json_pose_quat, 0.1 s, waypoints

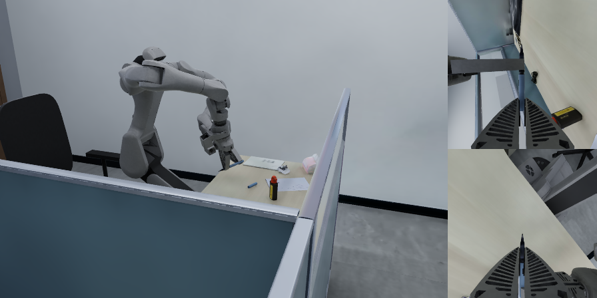R 405 -97 174, 0 29 -96, -72 67 20, 8. L 450 -34 186, 73 -66 -20, 3 32 -95, 9. Camera 972 -1663 869, -32 88 -34, 94 35 0
{"right": {"position": [0.405, -0.097, 0.174], "rotation": [0.058, -0.384, 0.911, 0.137], "gripper": 0.008}, "left": {"position": [0.450, -0.034, 0.186], "rotation": [0.329, -0.221, 0.741, -0.542], "gripper": 0.009}}

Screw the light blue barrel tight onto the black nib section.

{"right": {"position": [0.404, -0.098, 0.174], "rotation": [0.056, -0.385, 0.911, 0.139], "gripper": 0.000}, "left": {"position": [0.448, -0.036, 0.185], "rotation": [0.327, -0.221, 0.742, -0.542], "gripper": 0.031}}
